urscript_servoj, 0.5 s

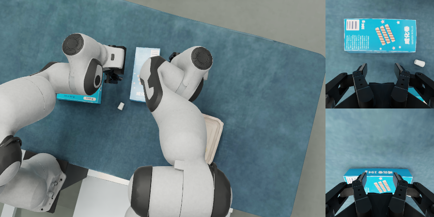R joints -1 12 11 -137 27 146 22, 478 -127 94, -5 28 -96, -99 -17 0, 57. L joints -3 9 -18 -144 -33 158 44, 452 53 97, 4 -29 -96, -99 -17 1, 58. Camera 253 -175 1400, 8 3 -100, 26 -97 -1
servoj([-0.0158, 0.2126, 0.1914, -2.3993, 0.4641, 2.5529, 0.3899]) # right
rq_move(84) # right
servoj([-0.0587, 0.1628, -0.3184, -2.5080, -0.5686, 2.7525, 0.7677]) # left
rq_move(80) # left

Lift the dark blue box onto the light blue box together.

servoj([-0.0158, 0.2126, 0.1981, -2.3957, 0.4787, 2.5529, 0.3899]) # right
rq_move(85) # right
servoj([-0.0590, 0.1728, -0.3184, -2.5015, -0.5741, 2.7532, 0.7748]) # left
rq_move(79) # left
